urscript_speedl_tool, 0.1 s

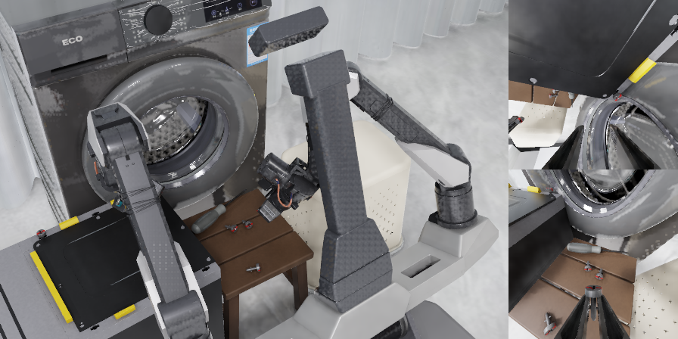R 26 1096 1050, -44 82 35, 58 -4 82, 4. L -240 997 1048, 24 71 66, -87 -14 47, 27. Camera 1467, 0 67 74, 100 0 0

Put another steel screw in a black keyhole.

speedl(in_tool([0.057, -0.039, -0.047, 0.45, 0.30, -0.87]), a=5) # right
rq_move(255) # right
speedl(in_tool([-0.035, -0.114, -0.054, 0.24, -0.46, 0.82]), a=5) # left
rq_move(176) # left
